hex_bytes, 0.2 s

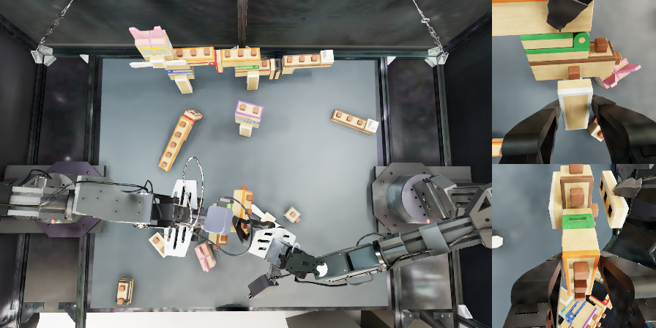R 1 689 -50, -69 64 34, -63 -76 17, 31. L -97 695 -52, 32 94 -16, -9 -13 -99, 31. Camera 850, 2 99 11, 100 -2 0

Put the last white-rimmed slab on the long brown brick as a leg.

800800800800800800FFF8207F6831800800800FFF
